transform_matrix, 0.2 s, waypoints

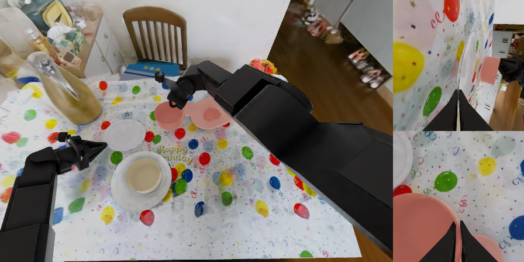R 656 118 69, 9 47 -88, 93 -35 -9, 5. L 486 351 51, 60 -63 -49, 37 -32 87, 2. Base. Camera 219 23 608, 51 0 -86, 1 -100 0
right matrix: 0.346 0.933 0.094 0.656 0.812 -0.348 0.468 0.118 0.469 -0.086 -0.879 0.069; gripper: 0.005
left matrix: 0.708 0.369 0.602 0.486 0.705 -0.325 -0.630 0.351 -0.037 0.871 -0.490 0.051; gripper: 0.002
base: 0.000 0.000 0.000

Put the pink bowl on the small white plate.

right matrix: 0.325 0.939 0.115 0.662 0.806 -0.338 0.486 0.114 0.495 -0.065 -0.866 0.086; gripper: 0.000
left matrix: 0.717 0.340 0.609 0.488 0.697 -0.337 -0.632 0.351 -0.010 0.878 -0.479 0.062; gripper: 0.000
base: 0.000 0.000 -0.001
